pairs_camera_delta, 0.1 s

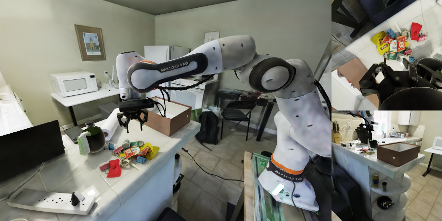R -152 94 638, -1 91 41, -93 14 -35, 61. Camera 471, 2 -91 -42

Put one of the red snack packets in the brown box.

position x=-11 y=+10 z=-21 rotation rx=+0.0 ry=-0.6 rz=+0.4 grip=-1
